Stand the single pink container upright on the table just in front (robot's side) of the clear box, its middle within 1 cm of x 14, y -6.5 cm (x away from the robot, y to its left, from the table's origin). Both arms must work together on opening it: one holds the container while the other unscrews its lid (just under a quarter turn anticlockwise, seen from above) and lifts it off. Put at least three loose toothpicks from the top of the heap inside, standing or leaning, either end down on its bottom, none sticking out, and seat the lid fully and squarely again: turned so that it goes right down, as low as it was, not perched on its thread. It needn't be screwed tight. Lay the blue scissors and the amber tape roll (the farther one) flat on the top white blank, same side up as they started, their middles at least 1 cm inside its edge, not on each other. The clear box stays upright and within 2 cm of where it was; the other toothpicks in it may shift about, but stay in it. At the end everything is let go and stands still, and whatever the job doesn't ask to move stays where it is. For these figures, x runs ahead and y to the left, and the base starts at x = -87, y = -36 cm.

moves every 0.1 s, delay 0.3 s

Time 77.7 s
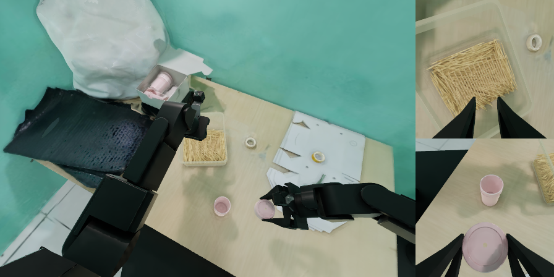C561 R537635270430571502503500600052e632570234 L496634329531593521591477467026e442603252

L504520511491491510500
L505520506491492509500
L509517503493494506500
L508510502496497503500
L505507502497497503500e501490516
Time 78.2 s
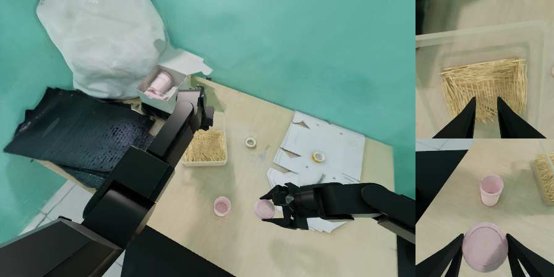C561 R537635270430571502503500600052e632570234 L495641338512599511599489492026e449598266

L504507503497497504500e500488518
L499506506498499507500
L495508505497496505500
L500510502496497504500
L504508502496497504500e507489515
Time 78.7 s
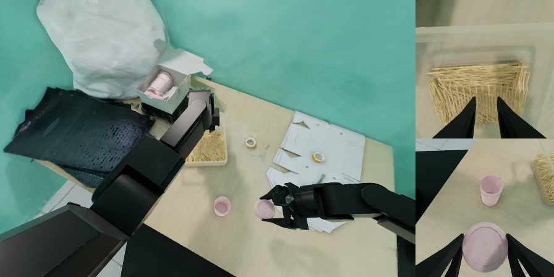C561 R537635270430571502503500600052e632570234 L498645339506600505600494500026e453595272

L508503503498498503500e505489515
L505500503
L503501500
L503502498
L504502498
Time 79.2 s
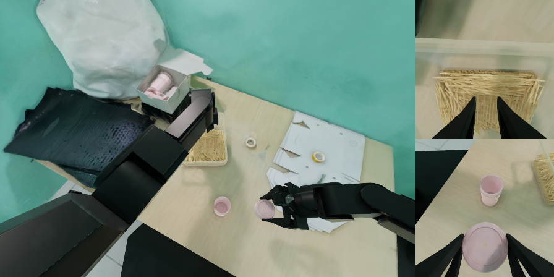C561 R537635270430571502503500600052e632570234 L496648341500600501600500507026e454591277

L504502498
L503501499
L504500500
L504499500
L503499500
